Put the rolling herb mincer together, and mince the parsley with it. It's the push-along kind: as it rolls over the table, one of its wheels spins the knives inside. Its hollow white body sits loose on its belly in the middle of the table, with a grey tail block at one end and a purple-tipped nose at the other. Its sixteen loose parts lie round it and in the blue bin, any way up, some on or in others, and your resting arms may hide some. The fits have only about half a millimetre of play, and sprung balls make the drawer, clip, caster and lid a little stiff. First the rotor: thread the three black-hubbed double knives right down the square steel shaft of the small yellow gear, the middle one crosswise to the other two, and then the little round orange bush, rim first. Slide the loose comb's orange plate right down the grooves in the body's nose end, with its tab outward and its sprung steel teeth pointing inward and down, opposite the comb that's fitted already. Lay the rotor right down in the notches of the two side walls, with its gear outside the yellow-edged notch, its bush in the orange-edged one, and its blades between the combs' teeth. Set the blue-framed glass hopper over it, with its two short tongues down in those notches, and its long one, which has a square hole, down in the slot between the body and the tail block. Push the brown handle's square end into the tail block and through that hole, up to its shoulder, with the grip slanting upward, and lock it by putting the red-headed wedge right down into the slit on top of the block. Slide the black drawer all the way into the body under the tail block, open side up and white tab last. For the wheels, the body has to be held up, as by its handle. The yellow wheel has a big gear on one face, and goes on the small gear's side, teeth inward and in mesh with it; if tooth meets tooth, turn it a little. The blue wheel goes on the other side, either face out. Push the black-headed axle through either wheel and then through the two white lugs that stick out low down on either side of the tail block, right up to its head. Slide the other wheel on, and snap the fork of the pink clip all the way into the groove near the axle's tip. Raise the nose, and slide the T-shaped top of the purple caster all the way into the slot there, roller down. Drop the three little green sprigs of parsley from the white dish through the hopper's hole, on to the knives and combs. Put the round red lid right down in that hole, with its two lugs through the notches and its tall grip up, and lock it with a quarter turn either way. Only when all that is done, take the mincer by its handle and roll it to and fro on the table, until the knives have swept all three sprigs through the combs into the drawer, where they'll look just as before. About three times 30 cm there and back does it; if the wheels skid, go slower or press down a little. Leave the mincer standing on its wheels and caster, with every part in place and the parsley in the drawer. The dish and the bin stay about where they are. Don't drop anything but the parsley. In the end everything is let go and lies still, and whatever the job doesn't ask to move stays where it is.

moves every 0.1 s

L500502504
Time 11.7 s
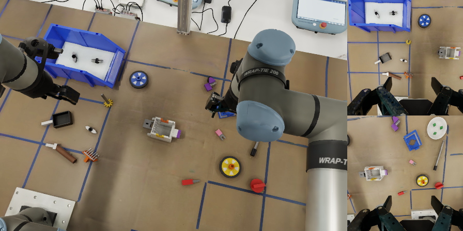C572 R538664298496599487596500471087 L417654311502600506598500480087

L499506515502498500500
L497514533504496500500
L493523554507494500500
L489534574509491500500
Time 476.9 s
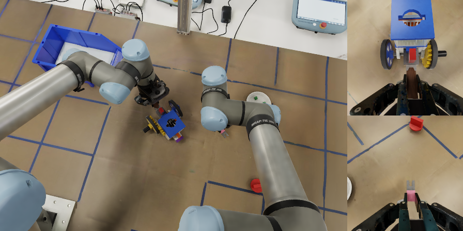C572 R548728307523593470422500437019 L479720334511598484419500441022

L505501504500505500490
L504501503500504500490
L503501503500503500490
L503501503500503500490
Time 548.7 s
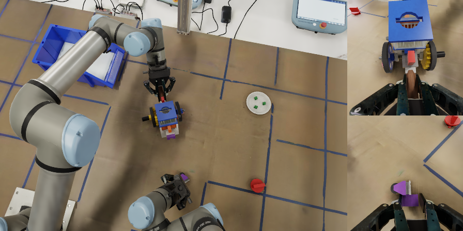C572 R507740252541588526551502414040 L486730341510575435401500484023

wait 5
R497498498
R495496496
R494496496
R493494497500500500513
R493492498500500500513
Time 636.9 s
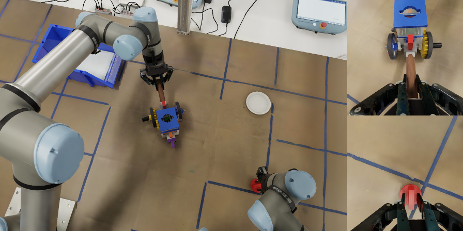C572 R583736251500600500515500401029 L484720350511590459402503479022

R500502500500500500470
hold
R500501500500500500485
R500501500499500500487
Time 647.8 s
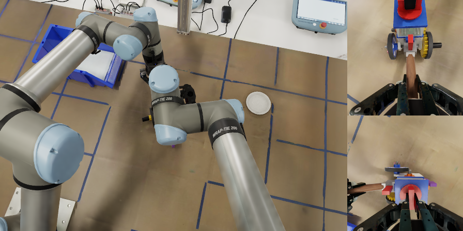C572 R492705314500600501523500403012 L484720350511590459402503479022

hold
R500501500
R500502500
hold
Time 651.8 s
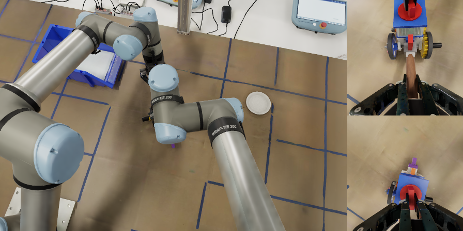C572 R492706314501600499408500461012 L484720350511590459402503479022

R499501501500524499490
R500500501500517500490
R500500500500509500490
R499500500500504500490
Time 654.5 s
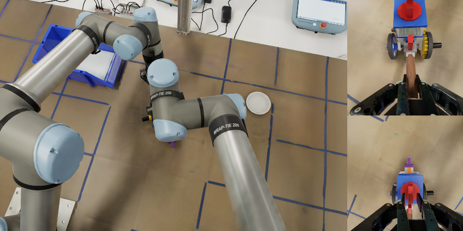C572 R493700314501600498403501478029 L484720350511590459402503479022

R504476499
R505476499
R508476499
R511477499
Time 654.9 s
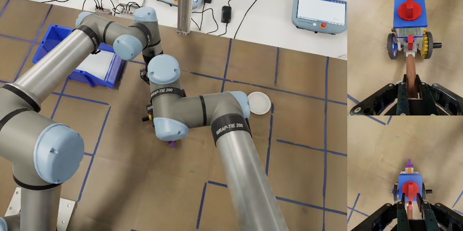C572 R493694314501600498403501478029 L484720350511590459402503479022

R513477498
R514478498
R513480498
R510485499
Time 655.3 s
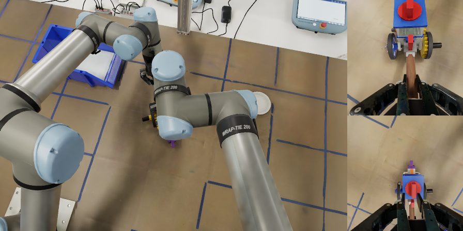C572 R496690313501600498403501478029 L484720350511590459402503479022

R507489499
R504493500
R503496500
R502497501
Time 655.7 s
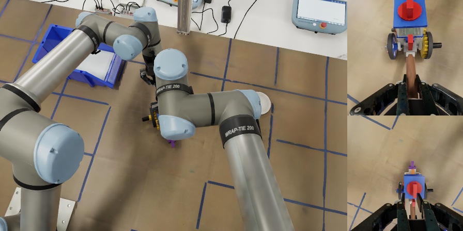C572 R497688313501600499403501478029 L484720350511590459402503479022

R501498501
R501498501
hold
R501502501499501501500
R504509501497504505500
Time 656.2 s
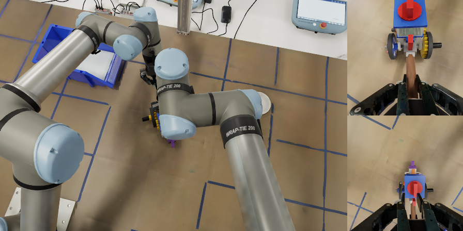C572 R498688313501600499402500478029 L484720350511590459402503479022

R509520503494509510500
R514532504491514517500
R520542507488520524500
R526548509486526531500
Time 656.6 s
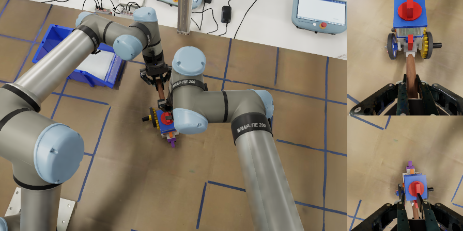C572 R501693314488599493402487488029 L484720350511590459402503479022

R531548513485531536500
R536544518486535540500
R542538523487538543500
R548530528489540543500
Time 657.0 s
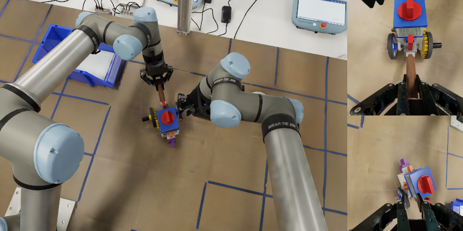C572 R509704319455589490411457518029 L484720350511590459402503479022

R553521530491540543500
R556514531493539540500
R555508529495535536500
R550505525497530529500
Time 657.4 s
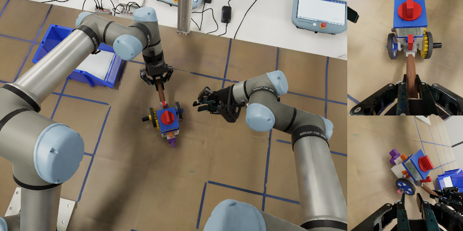C572 R522707326427568504440434545029 L484720350511590459402503479022

R540503519498523522500
R527502512499515514500
R516502507499509508500
R508503503499504504500
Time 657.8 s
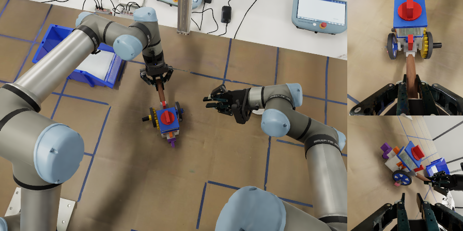C572 R530707330420558515458427554029 L484720350511590459402503479022

R503503501499502502500
R500503500
R499503499
R499503499
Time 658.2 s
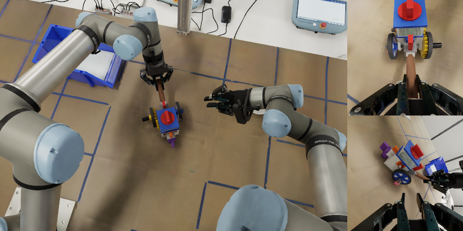C572 R530708330419557516459427554029 L484720350511590459402503479022

R499502499
hold
hold
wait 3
L502500495
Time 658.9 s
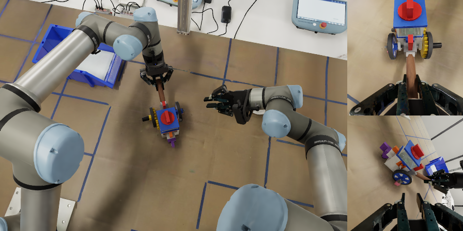C572 R530708330419557516460427555029 L484720350511590459402503479022

L503500489
L504500483
L504500483
L504500481
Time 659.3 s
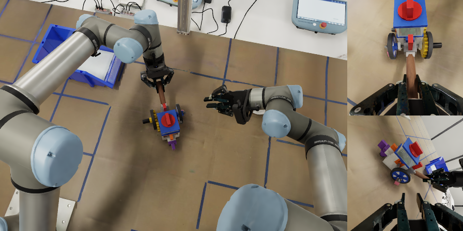C572 R530708330419557516460427555029 L485720347511590459402503479022

L505500480
L505499478
L506499477
L506499476
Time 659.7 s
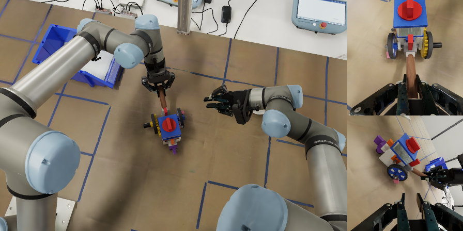C572 R530708330419557516459427555029 L486720342511590459402502479022

L506499475
L505499478
L505499478
L505499478
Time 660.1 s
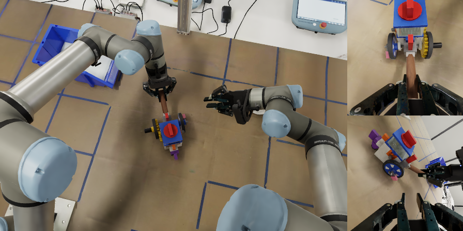C572 R530708330419557516459427555029 L487720337511590459402502479022

L505500477
L505500476
L506500476
L506500476
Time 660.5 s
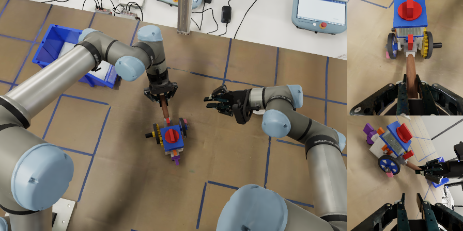C572 R530708330419557516459427555029 L489720332511590459402503479022

L505499479
L505499479
L505499478
L505499477
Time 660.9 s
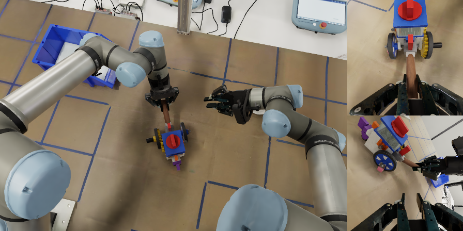C572 R530708330419557516459427555029 L490720326511590459402502479022

L505499476
L505499475
L506499475
L505499478
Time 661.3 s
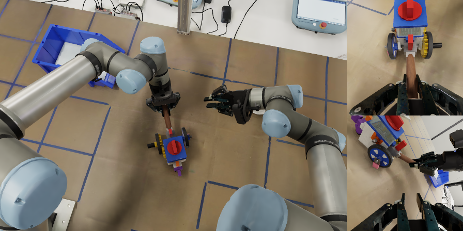C572 R530708330419557516459427555029 L491720321511590459402502479022

L505500478
L505500478
L505500477
L505500476
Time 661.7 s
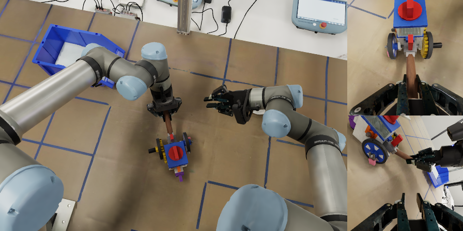C572 R530708330419557516459427555029 L492720316511590459402503479022

L506500476
L506499476
L505499479
L505499479
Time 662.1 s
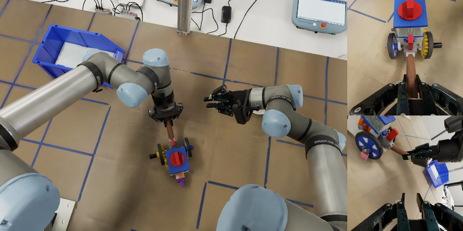C572 R530708330419557516459427555029 L493720310511590459402502479022

L505499478
L505499477
L505499476
L505500475
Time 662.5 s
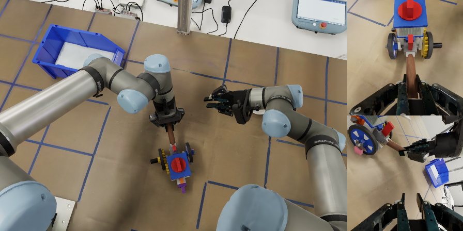C572 R530708330419557516459427555029 L495720305511590459402502479022

L506500475
L505500478
L505500479
L505500478
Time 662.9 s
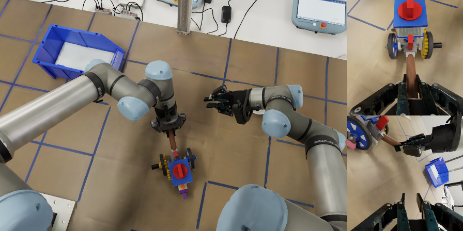C572 R530708330419557516459427555029 L496720299511590459402503479022

L505499477
L505499476
L505499476
L505499475
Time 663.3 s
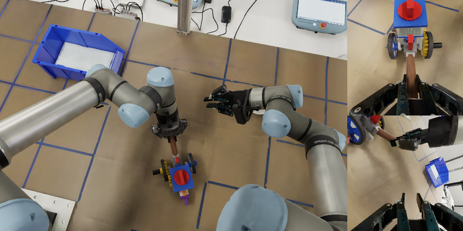C572 R530708330419557516459427555029 L497720294511590459402502479022

L505499478
L505500478
L505500478
L505500477
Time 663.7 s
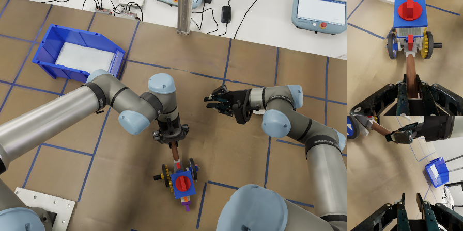C572 R530708330419557516459427555029 L498720289511590459402502479022

L504500481
L502499492
L499499503
L497499513
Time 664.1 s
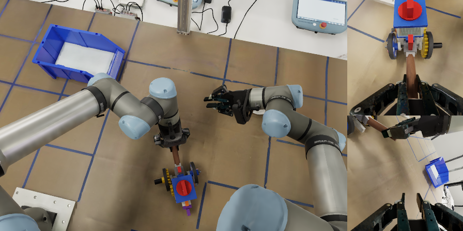C572 R530708330419557516459427555029 L499720286511590459402503479022

L496499516
L496500520
L496500521
L495501523
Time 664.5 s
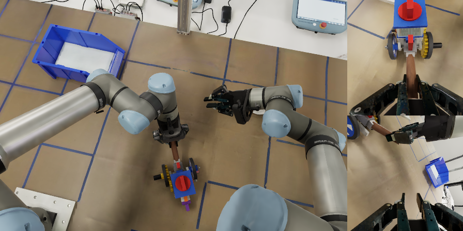C572 R530708330419557516459427555029 L498720290511590459402503479022

L495501524
L494501525
L494500525
L494500525
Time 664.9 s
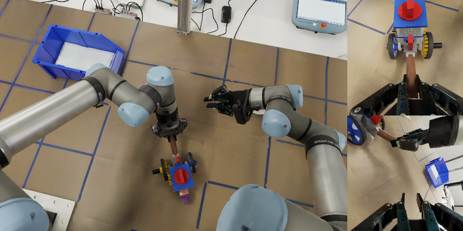C572 R530708330419557516459427555029 L497720296512590459402503479022

L495500520
L495500520
L496501520
L495501522
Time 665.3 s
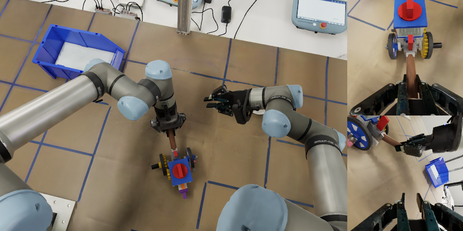C572 R530708330419557516459427555029 L496720301511590459402503479022

L495501523
L495500524
L494500524
L494500525
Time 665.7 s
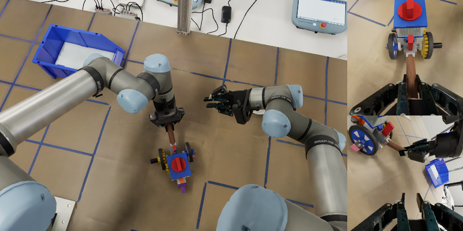C572 R530708330419557516459427555029 L494720306512590459402503479022

L495500520
L495501520
L495501520
L495501522
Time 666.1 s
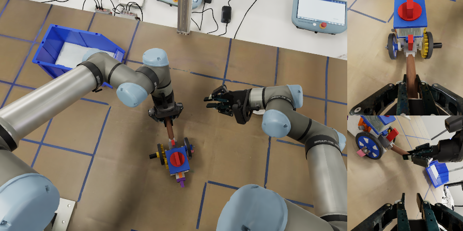C572 R530708330419557516459427555029 L493720311512590459402503479022

L495501523
L495500524
L494500525
L494500525
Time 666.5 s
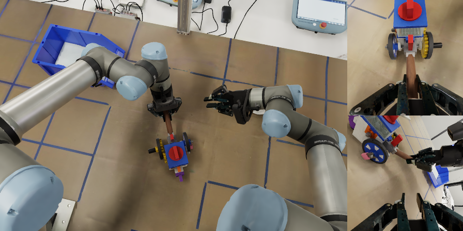C572 R530708330419557516459427555029 L492720317512590459402503479022

L495501520
L495501520
L495501520
L495501522
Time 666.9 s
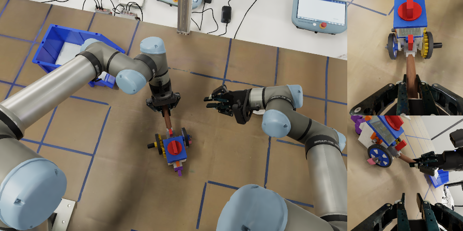C572 R530708330419557516459427555029 L491720322512590459402503479022

L495500523
L495500524
L494500524
L494501525
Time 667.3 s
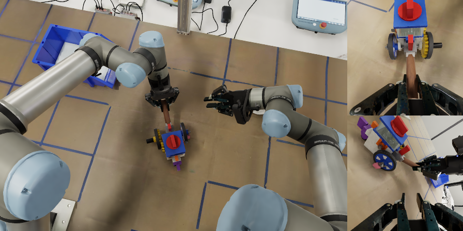C572 R530708330419557516459427555029 L490720327511590459402503479022

L495501520
L495501520
L495501520
L495501521
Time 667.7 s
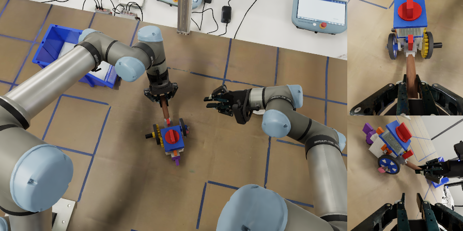C572 R530708330419557516459427555029 L488720332512590459402503479022

L495501523
L494501524
L494500525
L494500525
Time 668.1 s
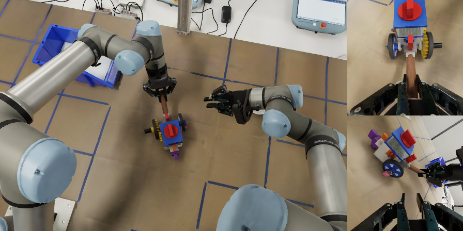C572 R530708330419557516459427555029 L487720338512590459402503479022

L495500520
L495501519
L495501520
L495501521
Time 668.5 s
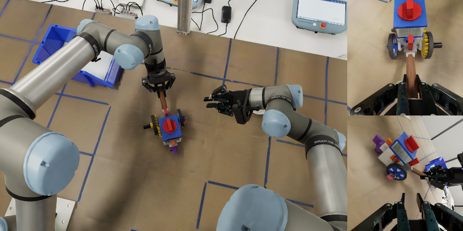C572 R530708330419557516459427555029 L486720343512590459402503479022

L495501521
L495501520
L496501519
L496501517
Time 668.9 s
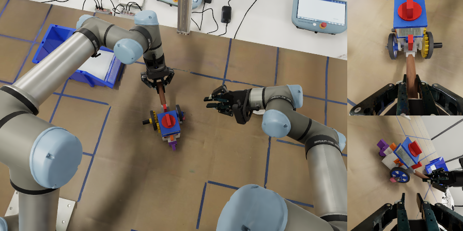C572 R530708330419557516459427555029 L485720348512590459402503479022

L496500516
L496500514
L497500513
L497501511
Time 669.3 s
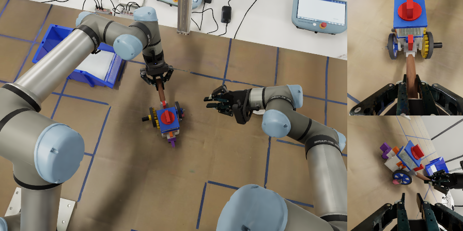C572 R530708330419557516459427555029 L484720351511590459402503479022

L498501510
L498501509
L498501508
L498501507
